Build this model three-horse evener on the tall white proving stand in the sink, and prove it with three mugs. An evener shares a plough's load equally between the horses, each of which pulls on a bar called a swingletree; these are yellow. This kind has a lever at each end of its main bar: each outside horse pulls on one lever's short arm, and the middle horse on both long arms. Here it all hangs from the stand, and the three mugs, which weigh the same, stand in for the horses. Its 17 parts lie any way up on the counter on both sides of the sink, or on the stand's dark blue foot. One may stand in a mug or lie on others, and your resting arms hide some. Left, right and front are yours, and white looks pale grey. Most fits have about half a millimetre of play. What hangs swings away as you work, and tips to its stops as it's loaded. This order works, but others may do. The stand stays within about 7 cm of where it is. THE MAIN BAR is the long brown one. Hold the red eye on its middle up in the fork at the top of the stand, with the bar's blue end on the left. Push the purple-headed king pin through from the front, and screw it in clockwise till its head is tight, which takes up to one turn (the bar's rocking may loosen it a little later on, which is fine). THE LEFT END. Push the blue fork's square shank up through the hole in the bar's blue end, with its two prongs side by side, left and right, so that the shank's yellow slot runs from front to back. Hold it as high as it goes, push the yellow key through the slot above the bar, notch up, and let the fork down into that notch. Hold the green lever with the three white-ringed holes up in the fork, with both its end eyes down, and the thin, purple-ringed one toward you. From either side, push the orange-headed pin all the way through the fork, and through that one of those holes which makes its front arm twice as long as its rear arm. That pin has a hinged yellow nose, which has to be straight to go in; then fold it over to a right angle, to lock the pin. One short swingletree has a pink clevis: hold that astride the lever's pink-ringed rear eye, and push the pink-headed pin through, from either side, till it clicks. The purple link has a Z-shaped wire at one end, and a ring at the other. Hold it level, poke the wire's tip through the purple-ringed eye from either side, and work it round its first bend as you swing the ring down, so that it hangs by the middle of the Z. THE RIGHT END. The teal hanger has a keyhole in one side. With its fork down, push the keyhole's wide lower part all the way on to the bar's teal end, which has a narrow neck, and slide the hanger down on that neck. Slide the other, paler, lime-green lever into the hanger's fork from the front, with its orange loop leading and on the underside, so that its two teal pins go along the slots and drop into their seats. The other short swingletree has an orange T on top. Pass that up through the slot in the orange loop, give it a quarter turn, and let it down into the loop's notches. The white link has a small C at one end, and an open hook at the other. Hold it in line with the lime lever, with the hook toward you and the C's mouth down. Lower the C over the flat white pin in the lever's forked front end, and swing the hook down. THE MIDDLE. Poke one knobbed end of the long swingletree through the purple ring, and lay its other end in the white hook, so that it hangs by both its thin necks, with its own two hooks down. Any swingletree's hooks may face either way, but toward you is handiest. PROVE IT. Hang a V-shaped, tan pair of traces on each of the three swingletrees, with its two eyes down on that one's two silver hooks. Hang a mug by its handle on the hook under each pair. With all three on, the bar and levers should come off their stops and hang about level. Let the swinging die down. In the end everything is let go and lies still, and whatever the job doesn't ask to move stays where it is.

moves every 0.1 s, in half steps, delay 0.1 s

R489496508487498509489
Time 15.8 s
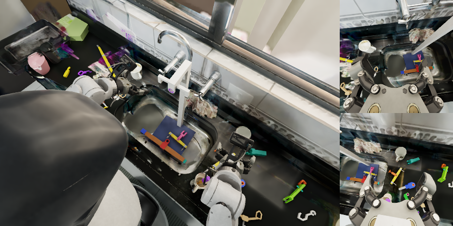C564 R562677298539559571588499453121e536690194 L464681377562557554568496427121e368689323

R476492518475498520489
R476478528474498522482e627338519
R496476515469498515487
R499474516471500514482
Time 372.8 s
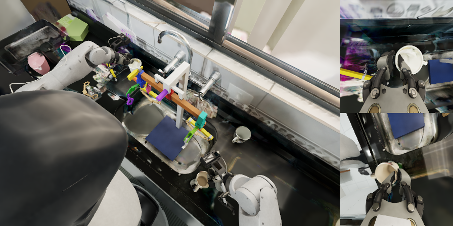C564 R538705282460586531582519553006e551656180 L444711436557570543570486430007e364662344

hold
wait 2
R498498504503508508494 L493504470494498492494
R496496508503516515494 L486510443488496484494
R496500505501518514494 L480520435487498485494
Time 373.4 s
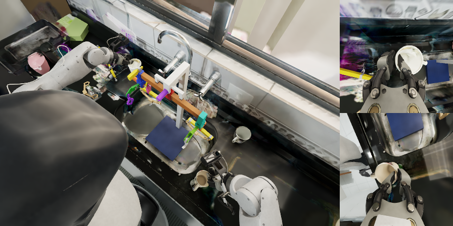C564 R538704283458584534584521551006e551656179 L444710433560568543571481432007e361662342

R496500505501518514494 L480522431485496486494
R495500506502520516494 L480520428484496485494
R496500505502518516494 L482520431487498485494
R495502506502518516494 L482522431485496486494
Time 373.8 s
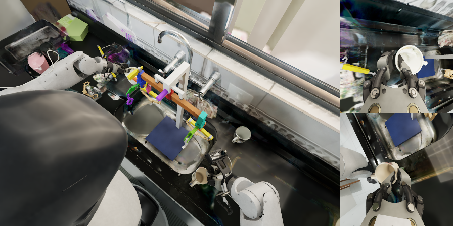C564 R537703284454579541587530539006e550655177 L441713419567564538569465437007e349658336

R497504510502520516494 L484524427482494486494
R496504508501518514494 L486522436486496488494
R494508509501518514494 L492526434483496490494
R494510512500522517494 L497528428479494488494
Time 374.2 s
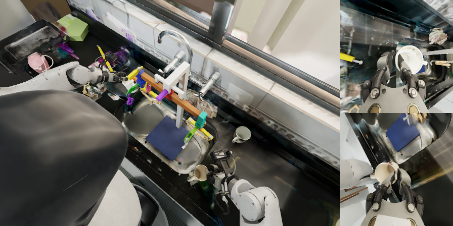C564 R537703287452573549588539528006e550653175 L439716406573559534567451444007e341651331

R494510509499518516494 L500526438483496490494
R494512512499518516494 L505528439481494491494e489494488
R496516518498522518494 L515528435477492489494e489508485
R495516514498516514494 L516524447481494491494
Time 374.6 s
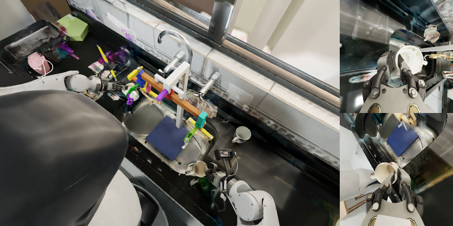C564 R537705289452567557586549515006e549654174 L440720394576558530565438455007e338647329

R493518517498516514494 L519526452481492491494
R493520525497522517494 L531528448478490486494
R493518517497516512494 L526524451482494488494
R491518519498516514494 L531526458483494487494
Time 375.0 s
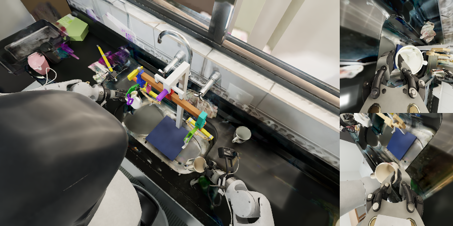C564 R537708293454564562582557502006e549656175 L445725384578556527562429468007e338653326

R493520525497522517494 L541530458479490485494
R491520519498518514494 L538528460481492487494
R490518517498518514494 L541524465485494486494
R491520521496522515494 L546530462481492484494
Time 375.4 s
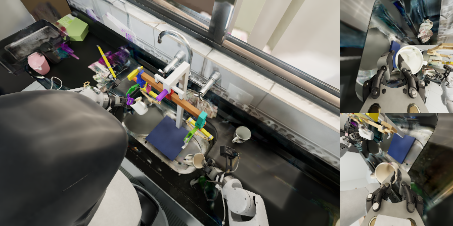C564 R538711297458560568575565489006e549659176 L452729377581552525557420481007e339662323

R488518518497516512494 L540530463482492486494
R487520519496518515494 L522514482493496493494
R489524525495526521494 L506504495
R486528528495528521494
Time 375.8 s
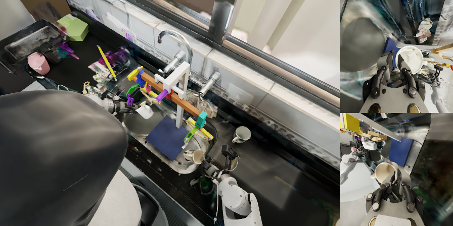C564 R537715300463558572565572476006e548662178 L458733372584548525552415490007e342670320

R486528528494528519494
R484528526495528521494 L502500496
R482526526495526521494 L502500496
R486516515497514512494 L502500496
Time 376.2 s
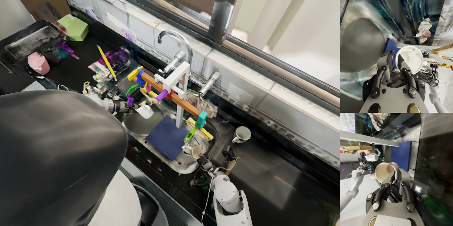C564 R536721305472557577548578460006e547668180 L458733372584548525552415490007e342670320

R489512515498514511494 L502500496
R493516517497518512494
R487516517497516512494
R491508511499510508494
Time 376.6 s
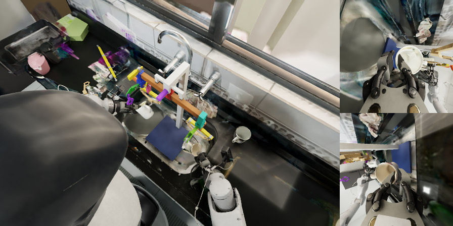C564 R535725308477557579536580452006e546673182 L458733372584548525552415490007e342670320

R491506509499508506494
R494508509497508507494
R491508511499508508494
R494508512500510507494
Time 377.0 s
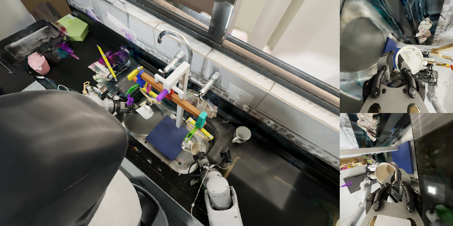C564 R535726309480557579529581449006e544675183 L458733371584548525552415490007e342670320

R493510510499510508494
R491508509497508507494
R495504506
R495500504e490512500
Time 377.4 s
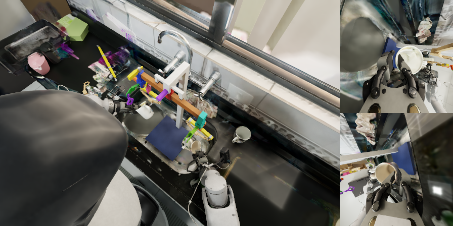C564 R534728310482558580522581446006e543678185 L458733371584548525552415490007e342670320

R497500502e492510499
R494500502
R496500501
hold
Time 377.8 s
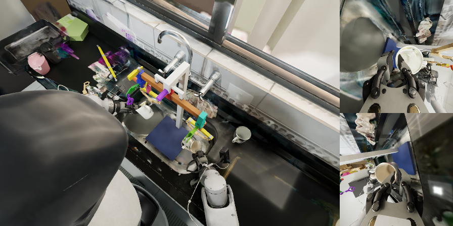C564 R534728310482558580522581446006e542679185 L458733371584548525552415490007e342670320

hold
hold
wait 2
R507502507503498500494 L506500508504506495494
R515502514504496499494 L512500516505514489494
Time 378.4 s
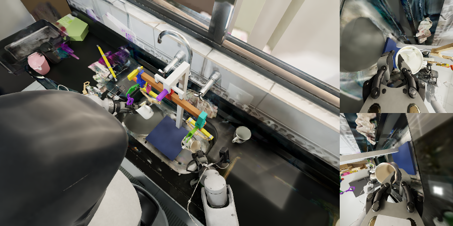C564 R534728311482557580522582447006e542680185 L459733371585547524551415489007e342670320

R520504518 L510502525504510492494
R518500519 L513500528504504495494
R515500517 L514500522
R513504515 L514500522
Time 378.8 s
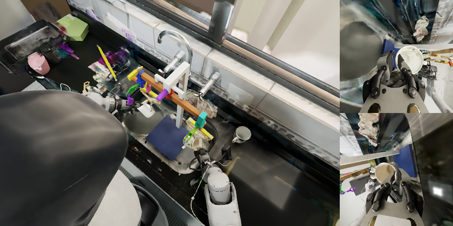C564 R537728314481556581523583448006e543681187 L461734375588543519546413484007e346674322

R512506513 L514502519
R512506513 L513502518
R509502509 L505502511
R506502508 L505500511
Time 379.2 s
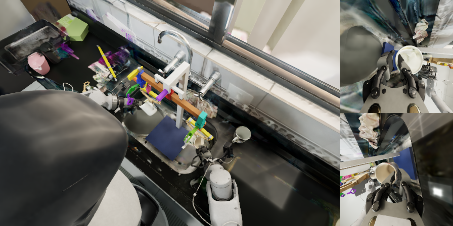C564 R539729317481556581523582448006e543682190 L464734378589542519545412483007e349676323

R506504508 L505502511
R509504509 L507502513
R504506505 L503506508
R501510502 L500510503
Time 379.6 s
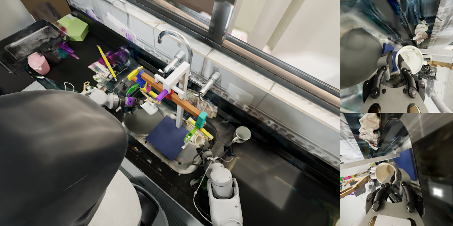C564 R540730318481556581523582448006e543682192 L465735379589542519545412483007e350677323

R497514500 L500512500
R499512498 L498506501
R499506498
R502504499 L498500504
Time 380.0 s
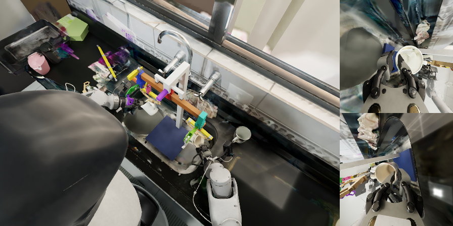C564 R539731319481556581523583449006e542683192 L465736379589542519545412483007e351678323

R502504499 L498500504
R502504499 L498500504
R503504498
R502504499
R500504497
R500504497
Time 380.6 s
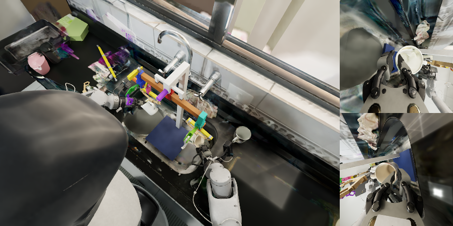C564 R539731318481556581523583448006e542683192 L465736380589542519545412483007e351678323

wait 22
R500500500500500500514 L500502500500500500514
R500500500500500500508 L500502500500500500508
R501496502501500502505 L502498499500500500505
R502492503 L503496498
R502492503 L503496500
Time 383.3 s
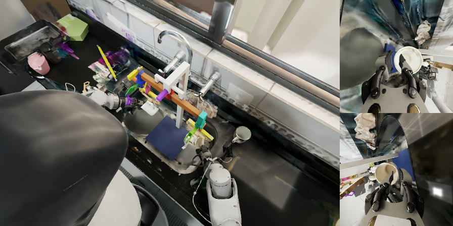C564 R539732318481556580522582448015e542683192 L465737380588543519546413484015e351678323

R501494504
R500496503502500499513 L501498502500500500513
R500498503502500499513 L502498499500500500513
R498498501500500500509 L502498499500500500509
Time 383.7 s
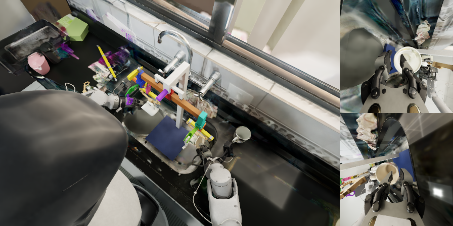C564 R540731318481556581522583448022e542683192 L465736380588542519546413484023e351678323

hold
hold
hold
hold
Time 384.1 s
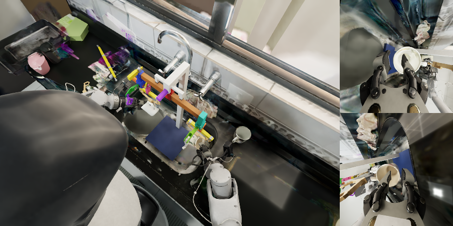C564 R540731318481556581522582448027e543682191 L465736380588542519546413484028e350677323

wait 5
R503492488 L486492498
R504482475 L471486494
R511478465 L463482493
R511480465 L464484491
R509484469 L471486494
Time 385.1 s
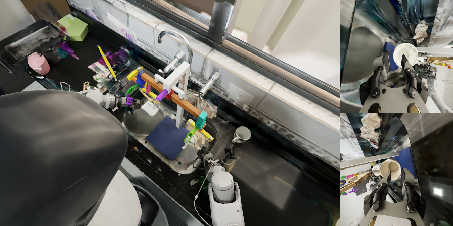C564 R540727314481555581522583448027e543680188 L460733378588542520546412484028e346673322

R506494481 L484494495
R505496484 L486494495
R505492484 L486492495
R505492484 L486492498
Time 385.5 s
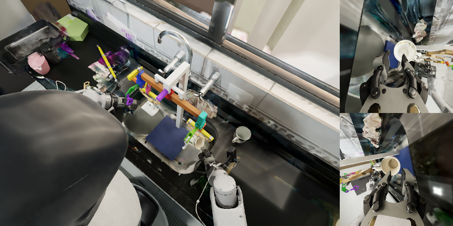C564 R541725310481556581522583448027e544677184 L456731377588543520546413484028e343669322

R505494486 L488494497
R505496486 L488494497
R505494486 L489494498
R505494486 L489494498
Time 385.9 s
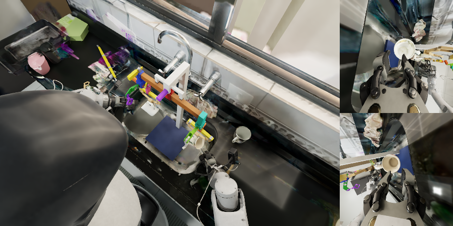C564 R541723308481556581522583448027e544674182 L453730377588543520546413484028e341667322

R505496489 L490496497
R504500495 L496498498
hold
hold
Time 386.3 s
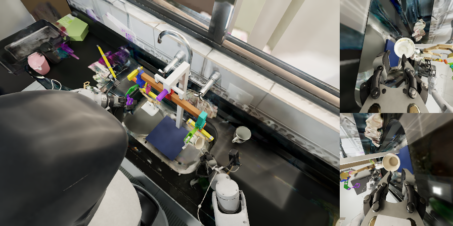C564 R542722307481556581522583448027e545672180 L452729377588543520546413484028e340665322

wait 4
R514484485498492487500 L488496518508508511500
R526468474496486474500 L476494535516518523500
R533456471494482467500 L468492548520520528500
R533454471494482467500 L468492548518518529500
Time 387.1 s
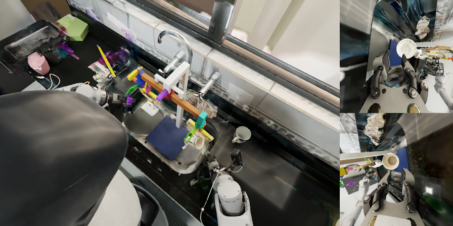C564 R545718303482560578535578448027e546668178 L449729381585550515553419473028e340662325

R534454473494482467500 L471492548518518529500
R533456471494482467500 L471490548519520526500
R533454471494484467500 L472490547519520526500
R533454471495482469500 L472492547517518527500
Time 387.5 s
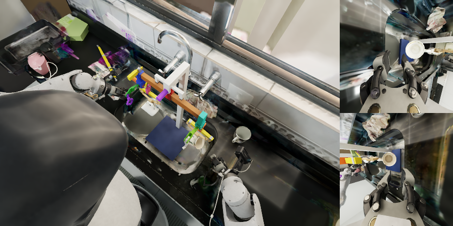C564 R551709298487567573559564451027e548658175 L442728390575565511562436455028e343658330

R533452471495482469500 L476490545517520527500
R535454470494484467500 L481490541516520525500
R533454471494482467500 L485492538515522524500
R532454472494482467500 L486494535515524524500
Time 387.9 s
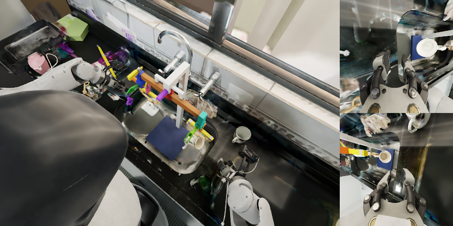C564 R557700292493573568578547458027e548650172 L435726398562578509565456438028e348658335

R534454473495484469500 L489492533513524525500
R532454472495482469500 L492492530512524523500
R535454470494482467500 L497494530512524523500
R533454471494484467500 L497496527510524525500
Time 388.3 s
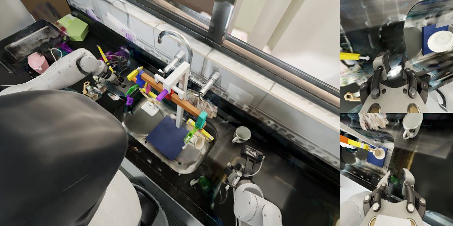C564 R562691287501577564591526468027e547643168 L431725405548588507559474423028e355659340

R533454471494484467500 L500494524509526523500
R532454469494482467500 L499494526509526523500
R520472480497490482500 L499496526510526525500
R508490494 L500496524510526525500
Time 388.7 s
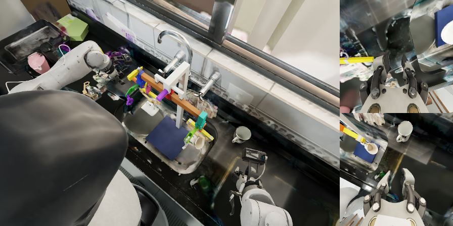C564 R568682282510578562598505479027e544636164 L429724411532595506546490412028e363660344

L499496523509526526500
L498496524509526526500e536478523
L498496524509526523500e530472520
L490496524510528525500
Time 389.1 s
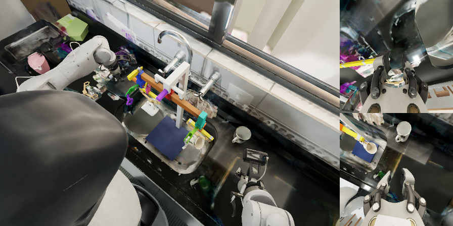C564 R568682281510578562598504479027e544635164 L428723416515598508528503404028e371658348

L491500521509528523500
L494502519509528523500
L488502518511530522500e513478511
L487502517510530520500e504472509
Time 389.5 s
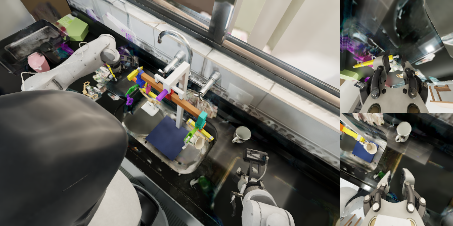C564 R568682281510578562598504479027e544635164 L426722421501599513506513401028e376655351

L477500519510530520500
L481502518510530520500
L480506517508532519500
L482506513507534517500e491480501
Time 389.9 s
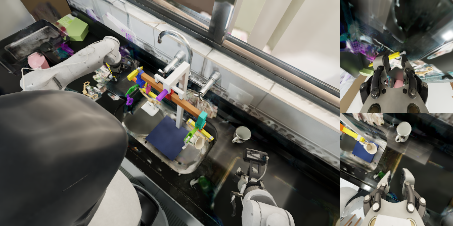C564 R568682281510578562598504479027e544635164 L422722426491597521481520404028e376652352

L477508512507532517500e484474502
L472506516510532517500
L475506513510534517500
L471506511508534519500
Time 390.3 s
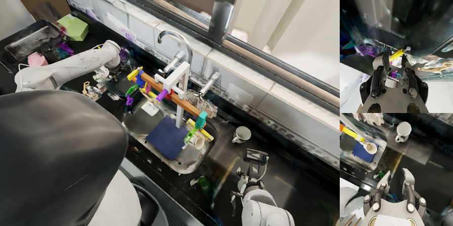C564 R568682281510578562598504479027e544635164 L419723429487594530456522413028e373647352

L471506514508534519500
L471506514507534517500
L475506510506530515500
L479506508505526514500
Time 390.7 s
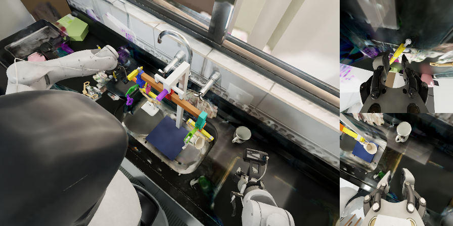C564 R568682281510578562598504479027e544635164 L414724432485591539433520428028e370641352

L483506507505522511500
L488502504504510505500e498478501
L491502501501508504500e504474502
L492500506503514508500
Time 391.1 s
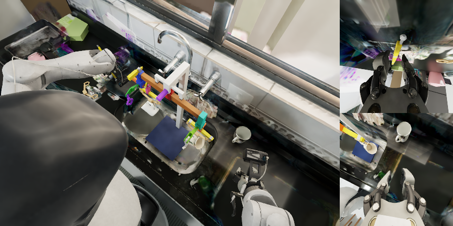C564 R568682281510578562598504479027e544635164 L411725434485589544424518437028e368638352

L493502507505516506500
L489504505503516508500
L488504504503512508500
L494502502502506503500e504484502
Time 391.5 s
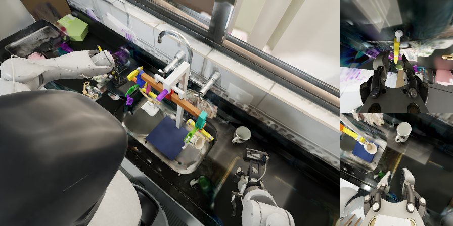C564 R568682281510578562598504479027e544635164 L410725435485587547417515447028e368636351

Le507486503
hold
hold
hold
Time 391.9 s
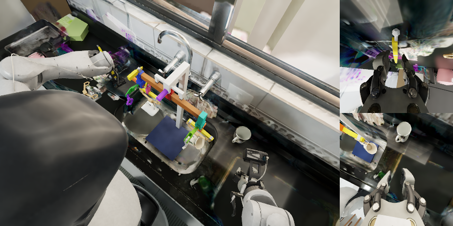C564 R568682281510578562598504479027e544635164 L409725435485586548416515448028e368634352

hold
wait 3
L498516511
L496534522
L491534519
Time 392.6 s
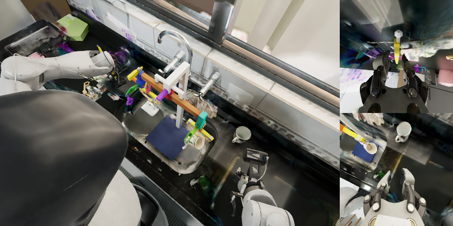C564 R568682281510578562598504479027e544635164 L410727437486586549416516448028e369635352

L492526513
L496514508e519496506
L495510504e516492505
L496504505
